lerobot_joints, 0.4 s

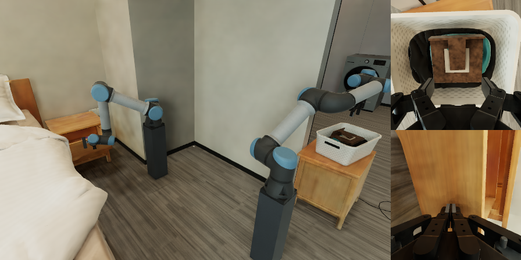R joints -204 -27 115 -192 -147 -16, 449 -876 396, -22 -82 -53, -14 -51 85, 1. L joints -14 -37 27 -80 -90 -91, -835 666 768, 0 -1 -100, -98 22 -1, 72. Camera 977 1015 1338, -61 -67 -42, -74 67 0
{"right_j1.pos": -203.7, "right_j2.pos": -27.2, "right_j3.pos": 115.2, "right_j4.pos": -191.6, "right_j5.pos": -146.9, "right_j6.pos": -16.1, "right_grip.pos": 1, "left_j1.pos": -13.6, "left_j2.pos": -36.6, "left_j3.pos": 27.3, "left_j4.pos": -80.5, "left_j5.pos": -89.9, "left_j6.pos": -91.2, "left_grip.pos": 85}

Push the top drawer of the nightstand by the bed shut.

{"right_j1.pos": -206.9, "right_j2.pos": -25.5, "right_j3.pos": 113.4, "right_j4.pos": -196.1, "right_j5.pos": -146.1, "right_j6.pos": -21.8, "right_grip.pos": 0, "left_j1.pos": -13.6, "left_j2.pos": -36.6, "left_j3.pos": 27.3, "left_j4.pos": -80.5, "left_j5.pos": -89.9, "left_j6.pos": -91.2, "left_grip.pos": 85}
